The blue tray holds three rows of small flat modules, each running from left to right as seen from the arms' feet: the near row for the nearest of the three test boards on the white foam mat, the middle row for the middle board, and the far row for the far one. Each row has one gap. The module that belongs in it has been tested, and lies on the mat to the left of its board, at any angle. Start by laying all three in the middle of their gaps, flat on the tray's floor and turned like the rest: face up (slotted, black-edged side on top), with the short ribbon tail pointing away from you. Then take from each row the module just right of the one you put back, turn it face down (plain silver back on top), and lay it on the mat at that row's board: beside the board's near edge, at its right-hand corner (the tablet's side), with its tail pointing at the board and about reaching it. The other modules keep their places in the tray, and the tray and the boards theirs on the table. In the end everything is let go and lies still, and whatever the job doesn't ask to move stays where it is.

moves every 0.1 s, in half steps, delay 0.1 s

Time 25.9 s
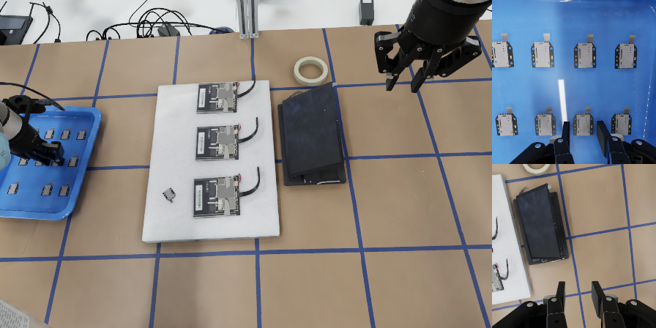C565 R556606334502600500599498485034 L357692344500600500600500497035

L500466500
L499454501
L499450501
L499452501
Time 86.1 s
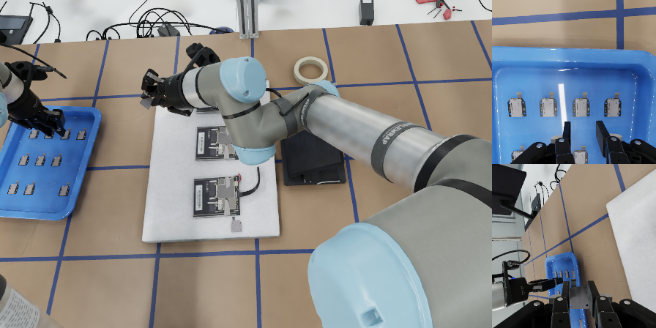C565 R436655365430564531562576482024 L358684363500600500600500497034

R653644431481480404490
R661626414479474407490
R664606402477468411490
R662584398477466417490
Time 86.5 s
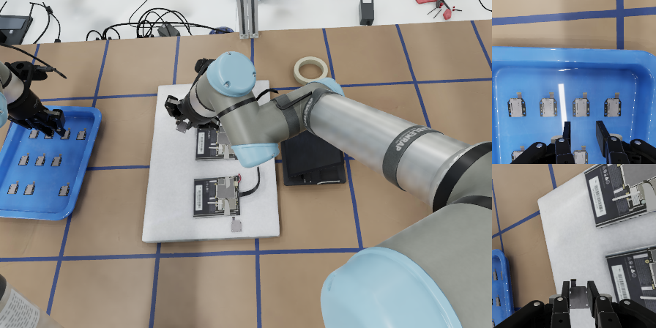C565 R455673356459589520588544483024 L358684363500600500600500497034

R654564398476464424490
R641546406476466435490
R623530416478468445490
R599518432481474456490
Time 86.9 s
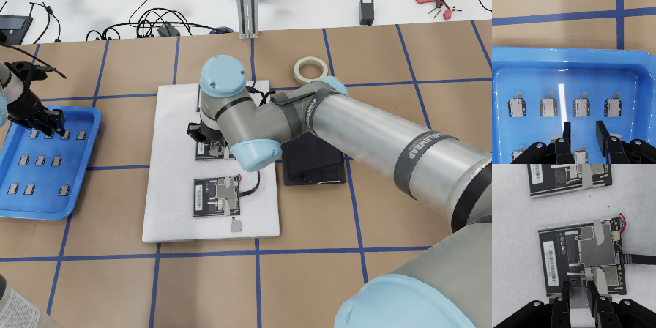C565 R471680346484598508598517492024 L358684363500600500600500497034

R573508451485480469490
R545502468491488480490
R525498483496492490490
R513498490499496496490
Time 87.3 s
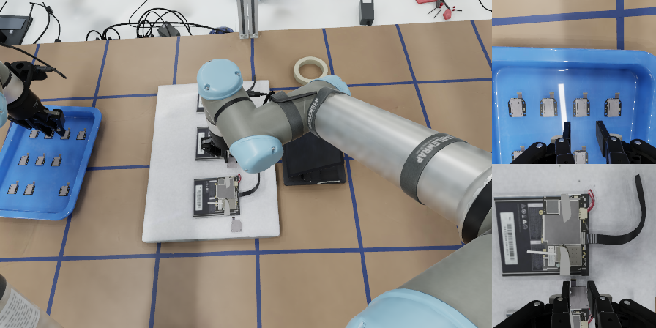C565 R481682339499600500600501500024 L358684363500600500600500497034

R506496497
R501496499
R500496500
R500496500
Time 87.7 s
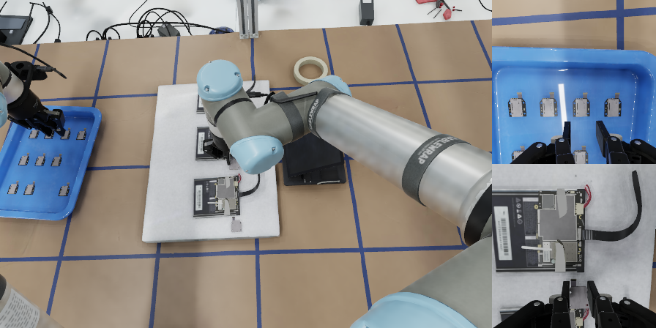C565 R482682338500600500600500502024 L358684363500600500600500497034

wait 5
R500506500 L500512500
R500512500 L500524500
R500518500 L500536500
R499524499 L501544499
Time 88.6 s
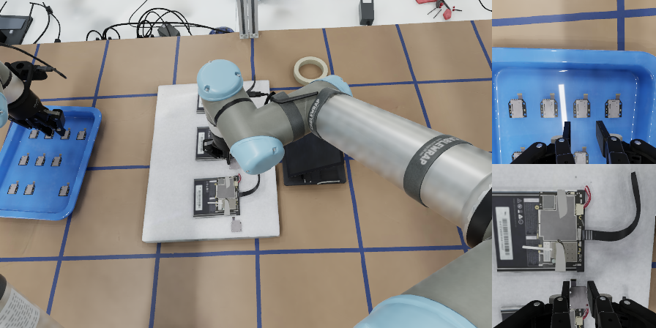C565 R482682338500600500600500502024 L358685363500600500600500497034

R500526497 L501542499
R500526497 L501536499
R500524497 L503530497
R500522497 L503524497
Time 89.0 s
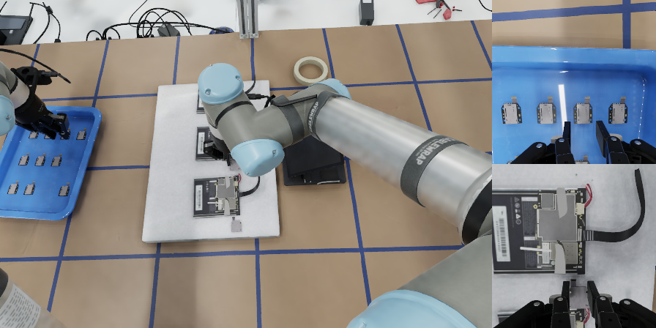C565 R482684338500600500600500502024 L358689363500600500600500497034

R499518499 L503520497
R500516500 L501514499
R500512500 L501512499
R501510499499500499514 L501508499
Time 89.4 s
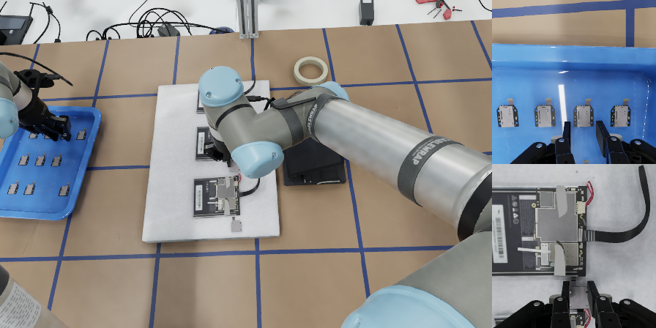C565 R482686338500600500600500502024 L358692363500600500600500497034

R501508499499500499510 L501506499
R501508499499500499510 L501506499
R501506499499500499510 L501504499
R500504500500500500505 L501504499500500500465
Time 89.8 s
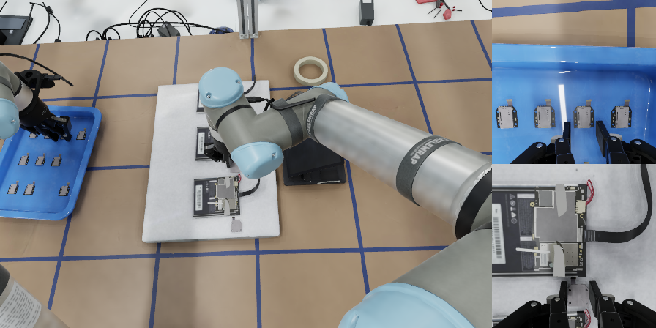C565 R482687338500600500600500502032 L358692363500600500600500497034

L501502499500500500465
L501502499500500500465
hold
L500500500500500500474
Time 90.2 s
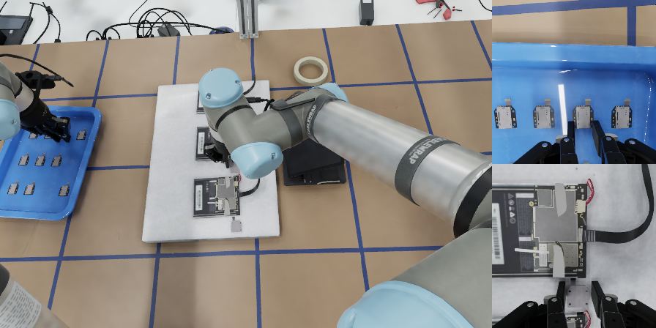C565 R482687338500600500600500502034 L358693363500600500600500497024

L500498500500500500476
R499488499 L500486500500500500476
R500474500 L500474500500500500476
R500462500 L500462500
R500452500 L499452501
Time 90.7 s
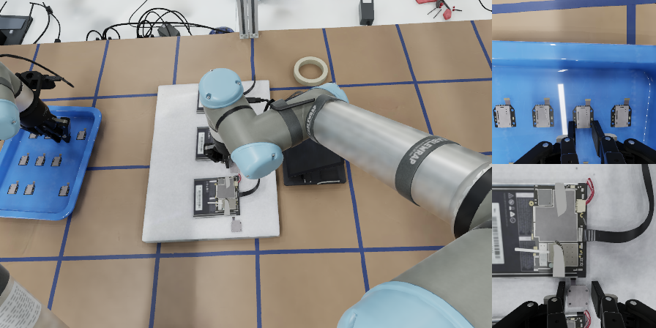C565 R482687338500600500600500502034 L358692362500600500600500497023

R499448501 L499448501
R499446501 L499446501
R499448501 L499448501
R499460501 L497460503
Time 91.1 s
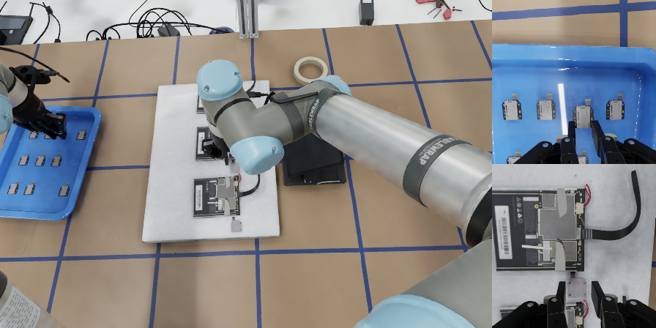C565 R482681338500600500600500502034 L358686362500600500600500497023

R500472500 L497472503
R500482500 L497482503
R500488500 L499488501
R499492501 L499490501
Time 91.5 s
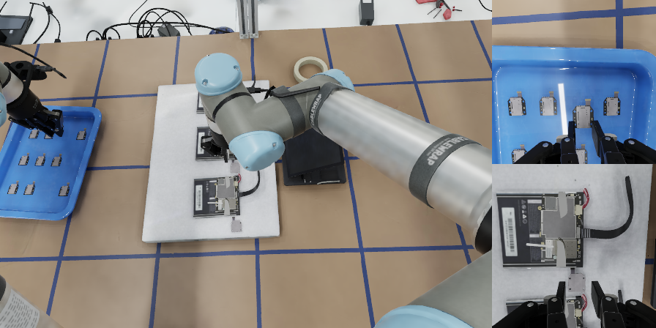C565 R482678338500600500600500502034 L358684362500600500600500497023

R499492501 L499492501
R499494501 L499496501
R499496501
hold
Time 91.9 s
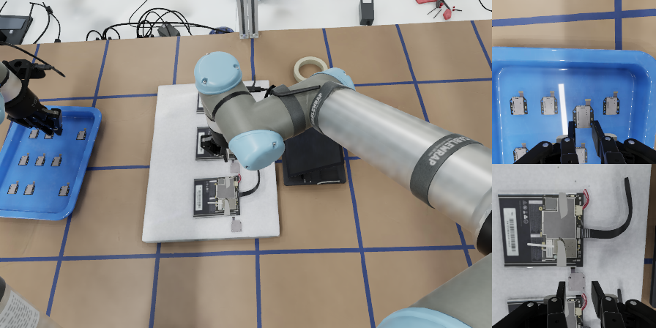C565 R482677338500600500600500502034 L358682362500600500600500497024

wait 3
L503502497499502499490
L511504491497504494490
L527506481493508487490
L543508470487512479490
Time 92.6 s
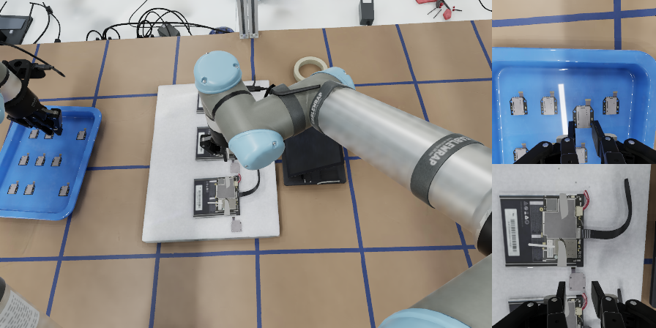C565 R482677338500600500600500502034 L359683362501600500600499496024

L563506455483516469490
L581504442480520461490
L598496430477524452490
L613486420475526442490
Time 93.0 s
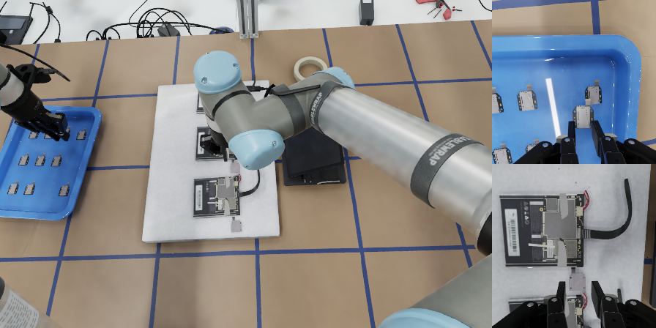C565 R482677338500600500600500502034 L365684357512599493599487491024

L627472412473526435490
L637456407475524428490
L645436404476522421490
L650416406477518417490
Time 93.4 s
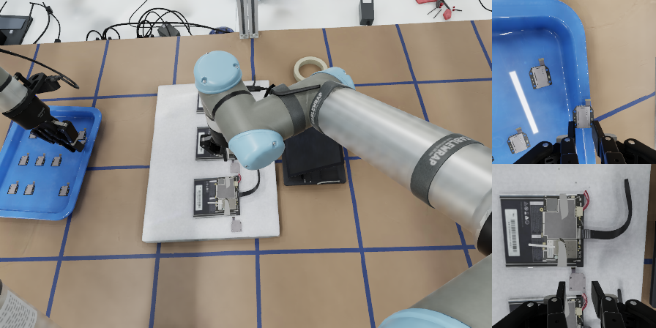C565 R482677338500600500600500502034 L382680346539590478589457482024

L650396411480514414490
L647378420483508411490
L640362433484500413490
L632348447487494413490
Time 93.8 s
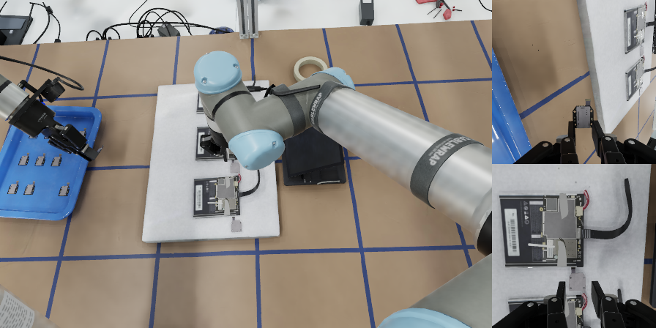C565 R482677338500600500600500502034 L398670336563571469570431482024

L621340461487486415490
L607336476489482420490
L593336490490476427490
L579340501492472434490
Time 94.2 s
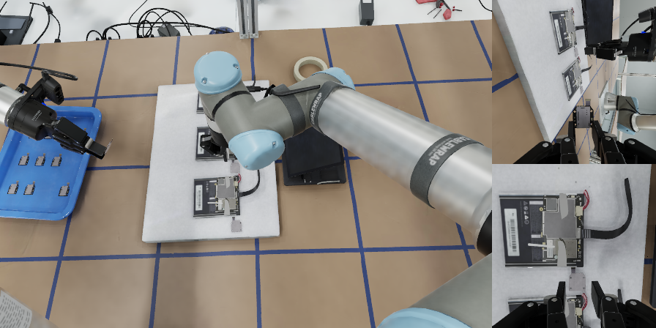C565 R482677338500600500600500502034 L413652330585543469541410489024

L565348513492470439490
L553360520492468448490
L541374526494470455490
L532392528494472463490
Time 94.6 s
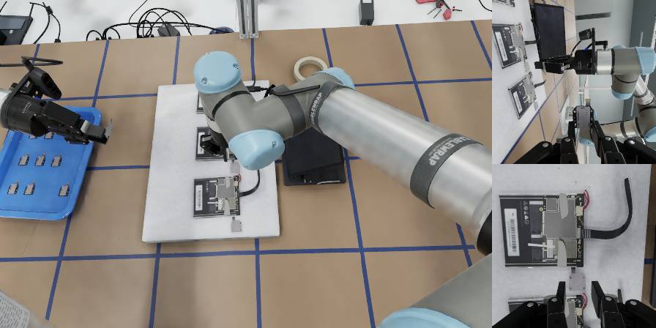C565 R482677338500600500600500502034 L422633331596517479517402495024

L522410527494474469490
L516430524494480477490
L510450518495484485490
L506468511498490490490
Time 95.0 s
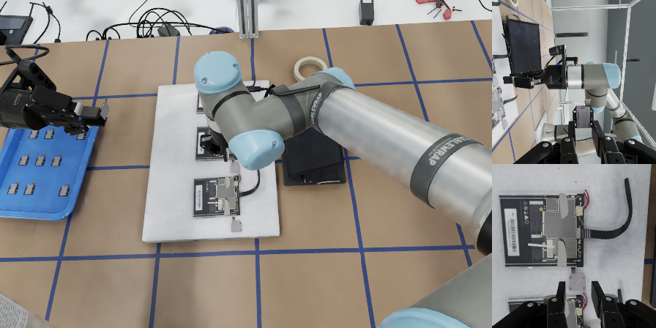C565 R482677338500600500600500502034 L425622334599504489504400499024

L503482506500494494490
L503490503
L501494501
hold
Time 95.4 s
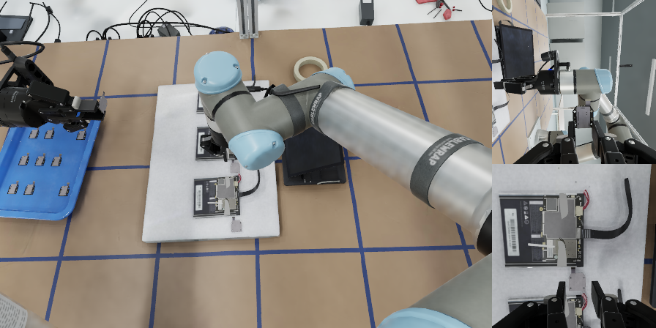C565 R482677338500600500600500502034 L425619335600500492500400499024

R497498503
R487498510503504506500
R469496523506510514500
R448494539510516524500
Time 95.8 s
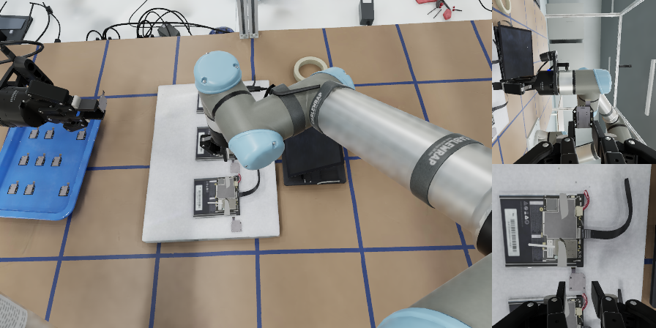C565 R481677338499600500600501501034 L425619335600500492500400499024

R427488555515522534500
R409480571518526542500
R391468581521530553500
R377454590521532562500
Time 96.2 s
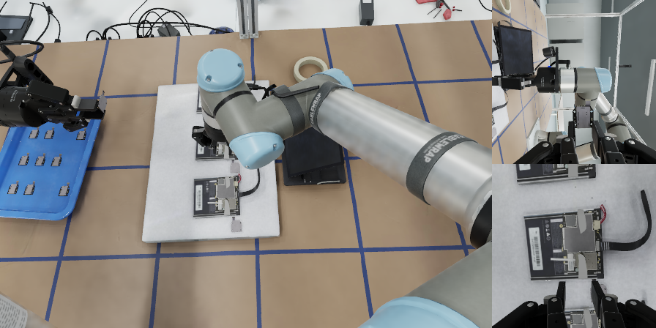C565 R473676344487599506599513494034 L425619335600500492500400499024

R369438596521532570500
R364420594523532577500
R363402590521528582500
R367384580521524587500
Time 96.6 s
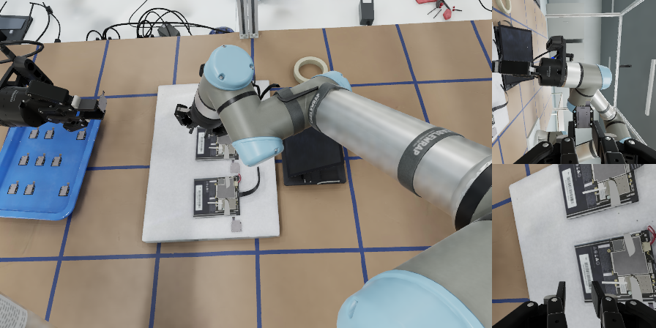C565 R457670355462591518590541483034 L425619335600500492500400499024

R375368566519518590500
R385356547517512592500
R399348527514504592500
R414344506513496587500
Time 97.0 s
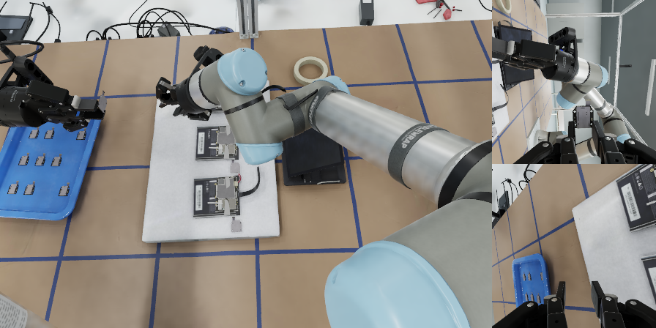C565 R441655363434569530566572481034 L425619335600500492500400499024

R430348483513490585500
R448356461511482578500
R464368443511478572500
R478384428511474563500
